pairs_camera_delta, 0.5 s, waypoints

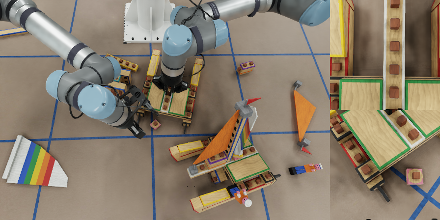R -116 52 787, 14 24 96, 67 69 -27, 82. L 15 -71 840, -6 38 92, 97 22 -3, 14. Camera 816, 5 -41 -91

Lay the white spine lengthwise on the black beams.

R: position x=+0 y=+0 z=+0 rotation rx=+0.0 ry=+0.3 rz=+0.2 grip=-1 | L: position x=+3 y=-5 z=+2 rotation rx=-0.1 ry=+0.2 rz=-0.2 grip=-13
